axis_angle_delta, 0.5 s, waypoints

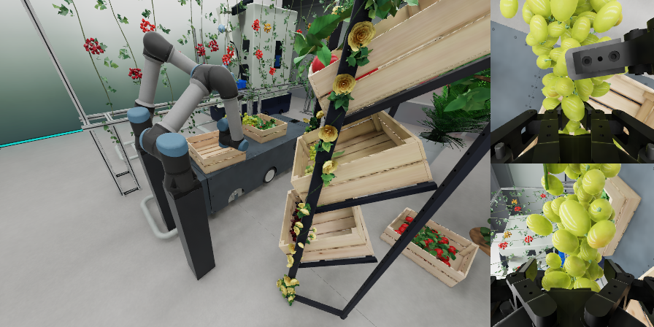R 630 88 386, 86 49 -15, -16 -2 -99, 84. L 622 140 387, 6 -6 -100, -94 -34 -3, 8. Camera -205 -935 835, 55 62 -55, 75 -66 1

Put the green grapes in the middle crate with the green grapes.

right position: 0.0 0.0 -0.1; rotation: -0.04 0.99 -0.13 0.1; gripper: 4.4
left rotation: -0.08 -0.99 -0.13 0.1; gripper: 0.0
